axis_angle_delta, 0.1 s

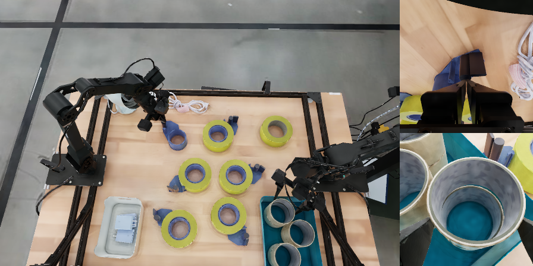R -134 -270 97, -56 41 -72, 58 81 0, 76. L 197 181 62, -17 -41 -89, 92 -39 1, 0. Camera -305 20 1040, 42 1 -91, 2 -100 0

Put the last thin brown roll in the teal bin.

right position: -0.1 0.0 -0.5; rotation: -0.88 0.15 0.46 0.2; gripper: 3.5
left position: -0.2 0.2 -0.4; rotation: 0.99 0.16 -0.01 1.4
